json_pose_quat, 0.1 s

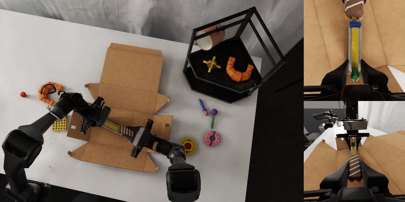R 313 -24 63, 22 91 -34, 97 -23 1, 33. L 340 109 20, -8 -35 -93, -97 22 0, 34. Camera 122 -165 1272, 27 6 -96, 21 -98 0
{"right": {"position": [0.313, -0.024, 0.063], "rotation": [0.353, -0.642, -0.509, -0.452], "gripper": 0.033}, "left": {"position": [0.340, 0.109, 0.020], "rotation": [0.142, 0.612, -0.769, 0.113], "gripper": 0.034}}

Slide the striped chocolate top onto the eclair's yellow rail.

{"right": {"position": [0.310, -0.024, 0.056], "rotation": [0.354, -0.644, -0.509, -0.449], "gripper": 0.000}, "left": {"gripper": 0.000}}
